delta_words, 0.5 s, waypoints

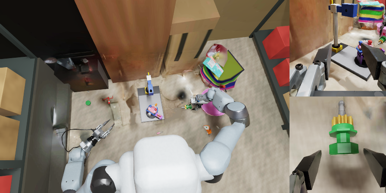R 380 1451 427, -32 95 -3, -7 0 100, 62. L -251 1207 239, 67 11 74, 74 0 -67, 43. Camera 1493, -1 94 34, 100 1 0

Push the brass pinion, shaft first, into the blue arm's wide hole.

R left 4 down 12 away 1 tipaway 0 close 1 L right 0 open 1
